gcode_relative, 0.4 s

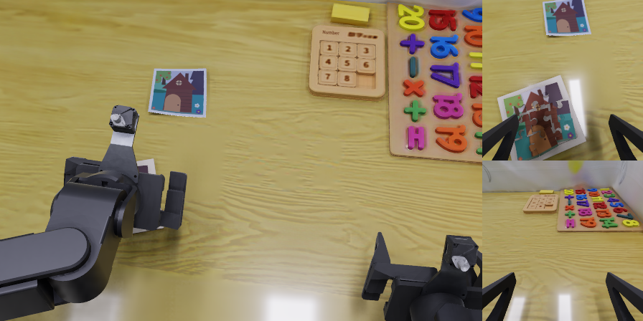R 387 -223 78, 93 1 -36, 0 -100 -3, 100. L 450 135 64, 61 -6 -79, -8 -100 1, 98. Camera 108 -27 760, 49 4 -87, 8 -100 0

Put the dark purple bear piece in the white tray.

T1 G91 G1 X0.0 Y0.0 Z0.0 A0.0 B0.0 C0.0 S99.7
T2 G91 G1 X-13.6 Y-3.6 Z4.1 A-0.1 B0.7 C-2.3 S99.6
